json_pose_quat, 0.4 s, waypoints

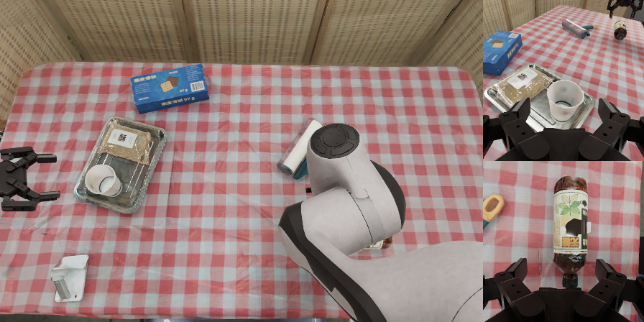R 414 -224 111, -14 -27 -95, -98 -10 17, 85. L 450 410 149, 30 -82 -49, -91 -40 11, 85. Camera 253 -19 860, 35 2 -94, 8 -100 1
{"right": {"position": [0.414, -0.224, 0.111], "rotation": [0.148, 0.742, -0.653, 0.035], "gripper": 0.085}, "left": {"position": [0.450, 0.410, 0.149], "rotation": [0.314, 0.738, -0.450, 0.393], "gripper": 0.085}}

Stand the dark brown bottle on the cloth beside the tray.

{"right": {"position": [0.399, -0.236, 0.104], "rotation": [0.149, 0.744, -0.651, 0.039]}, "left": {"position": [0.450, 0.410, 0.150], "rotation": [0.313, 0.739, -0.451, 0.390]}}
